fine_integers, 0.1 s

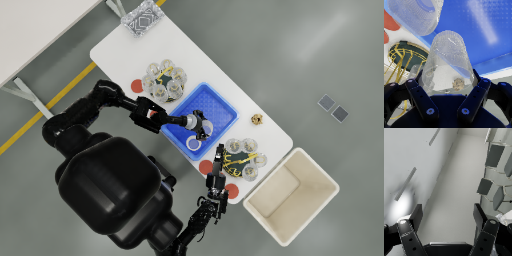R 333 -186 426, 76 60 24, 29 2 -96, 77. L 380 -84 159, 32 -39 -86, 62 78 -13, 80. Camera 211 -150 1388, 9 9 -99, 72 -70 0
33285,-18612,42554,-12933,4983,-8982,7698,37975,-8433,15850,8343,25362,-3916,7973

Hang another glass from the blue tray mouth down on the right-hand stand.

33287,-18604,42545,-12950,4974,-8980,7840,38925,-7663,19993,7212,25156,-5768,6006
